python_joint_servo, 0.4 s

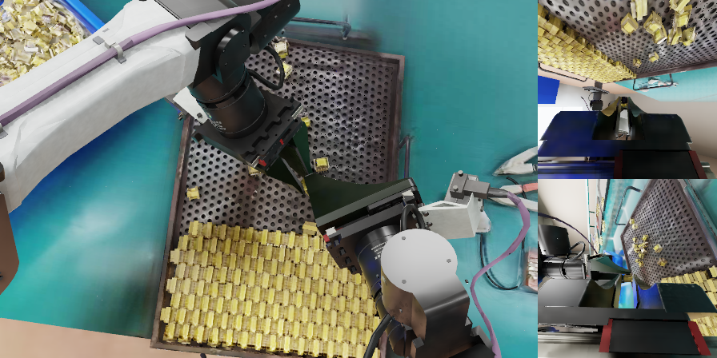R joints 42 99 43 33 8 77, 347 9 118, 78 50 -39, -16 -44 -88, 22. L joints -23 125 105 -68 28 -93, 353 40 107, -17 -44 -88, 94 -34 -1, 12. Camera 154 8 751, 28 9 -96, 31 -95 0
right.servo_j([0.725, 1.721, 0.752, 0.568, 0.139, 1.340])
right.gripper.move(0.022)
left.servo_j([-0.402, 2.186, 1.833, -1.194, 0.492, -1.630])
left.gripper.move(0.012)

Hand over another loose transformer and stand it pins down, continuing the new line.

right.servo_j([0.727, 1.722, 0.751, 0.566, 0.142, 1.343])
right.gripper.move(0.000)
left.servo_j([-0.402, 2.186, 1.830, -1.192, 0.492, -1.627])
left.gripper.move(0.000)
